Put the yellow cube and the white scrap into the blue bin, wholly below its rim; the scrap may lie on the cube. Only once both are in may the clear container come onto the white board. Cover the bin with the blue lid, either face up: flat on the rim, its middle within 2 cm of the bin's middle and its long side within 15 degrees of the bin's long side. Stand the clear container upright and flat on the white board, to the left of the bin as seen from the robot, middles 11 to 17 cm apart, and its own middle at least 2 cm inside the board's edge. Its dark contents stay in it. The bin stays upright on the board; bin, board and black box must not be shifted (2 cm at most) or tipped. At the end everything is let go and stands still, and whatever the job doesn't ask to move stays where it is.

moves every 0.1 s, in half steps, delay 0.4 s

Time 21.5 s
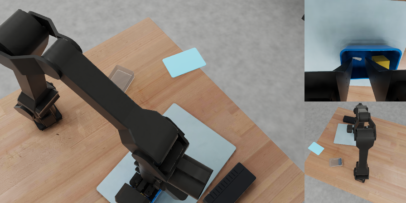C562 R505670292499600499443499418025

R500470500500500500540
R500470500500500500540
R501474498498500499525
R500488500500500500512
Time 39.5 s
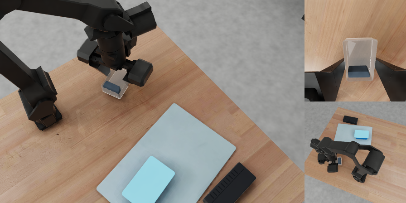C562 R482667358502600499589498455046

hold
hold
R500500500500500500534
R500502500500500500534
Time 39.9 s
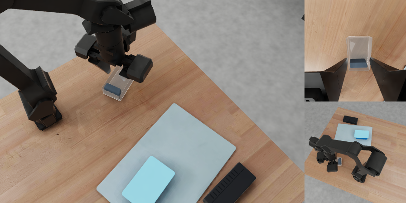C562 R482664358502600499589498455045

R500500500500500500521
hold
hold
hold
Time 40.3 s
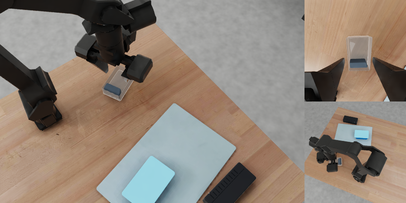C562 R482664358502600499589498455069

hold
R500508500
R500514500
R501518498
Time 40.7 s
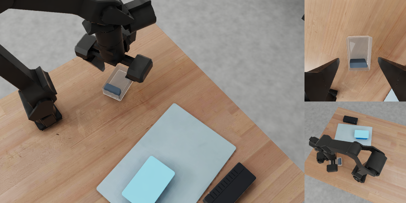C562 R482664358502600499589498455080

R501514498
R502512501
R500512500
R500512500
R501510498
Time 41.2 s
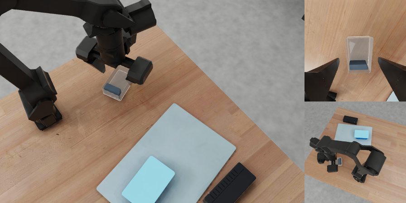C562 R482666358502600499589498455080

R502508501
R500508500
R500510500
R500510500
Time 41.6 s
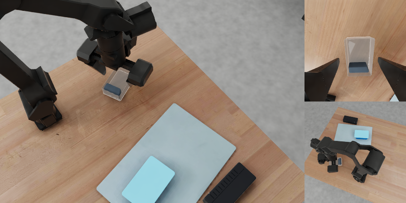C562 R482668358502600499589498455080

R501510498
R501510498
R500510500
R500508500
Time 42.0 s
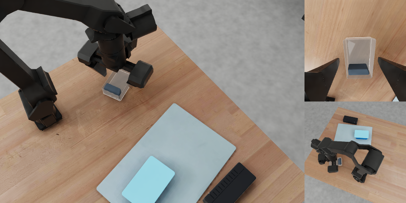C562 R483670358502600499589498455080

R500508500
R502504501500500500462
R500502500500500500462
R500500500500500500477
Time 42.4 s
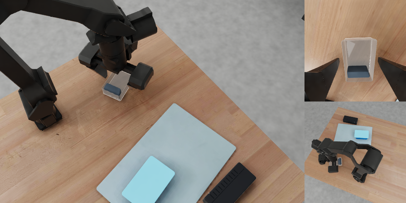C562 R483672358502600499589498455080

R500500500500500500490
R500500500500500500491
R500500500500500500491
hold
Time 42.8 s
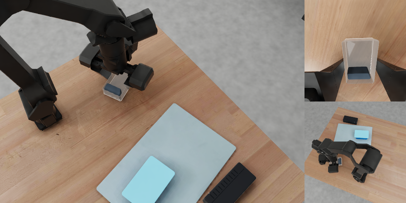C562 R483673358502600499589498455053

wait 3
R500482500
R500448500
R500438500
R498464499
R500492500
hold
hold
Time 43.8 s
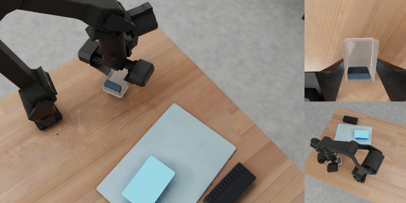C562 R483667358502600499589498455052

hold
R508498499
R532494491500504500490
R564490478500508500490
R593490459500510500490
R611494438498512499490
